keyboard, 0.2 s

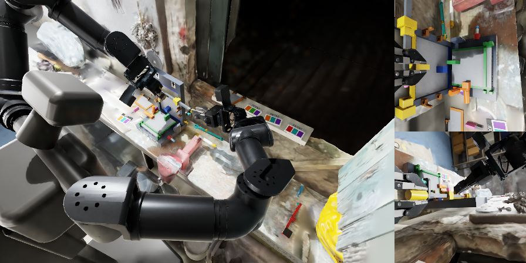R -1 625 621, -74 34 59, 65 11 75, 18. L -163 634 725, 27 91 30, -76 0 65, 10. Camera 824, 0 77 64, 100 0 0

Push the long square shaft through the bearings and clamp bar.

R> a2 w1 x17 L> x10
